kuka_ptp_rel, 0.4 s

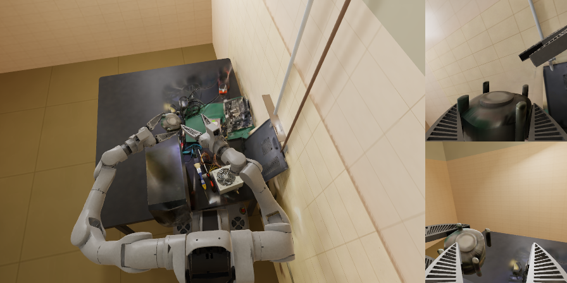R joints -72 -17 -18 -136 42 -59 -14, 612 51 486, 81 55 -19, 55 -83 -9, 106. L joints 71 60 17 -93 -39 -11 -40, 641 169 445, 62 -78 -11, -75 -54 -39, 105. Camera -123 -19 1537, 51 -2 -86, -6 -100 -2

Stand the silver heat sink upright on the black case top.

L: PTP_REL {A1 20.04, A2 2.31, A3 -18.66, A4 -2.62, A5 -14.63, A6 5.93, A7 -10.08}
L: GRIP(94.3)
